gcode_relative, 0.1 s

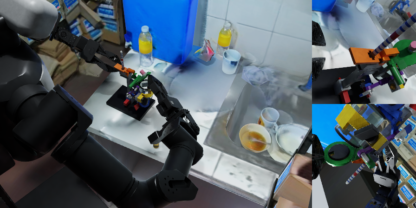R 456 -77 211, 26 94 21, -72 4 70, 0. L 454 110 138, 51 -63 -58, -82 -16 -55, 17. Camera -143 -708 1068, 46 46 -76, 71 -70 0

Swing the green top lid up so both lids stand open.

T1 G91 G1 X-2.2 Y7.4 Z5.4
